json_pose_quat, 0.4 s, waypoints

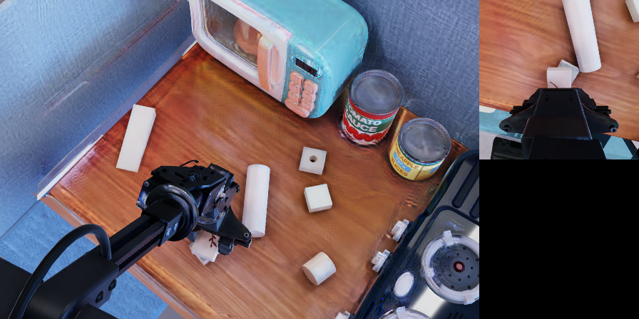R 260 57 44, 0 0 -100, 27 -96 0, 29. Camera 101 -113 778, 32 25 -91, 62 -79 0
{"arm": {"position": [0.260, 0.057, 0.044], "rotation": [0.001, -0.991, -0.135, 0.002], "gripper": 0.029}}

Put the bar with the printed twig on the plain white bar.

{"arm": {"position": [0.260, 0.056, 0.037], "rotation": [-0.001, -0.988, -0.157, -0.003], "gripper": 0.017}}
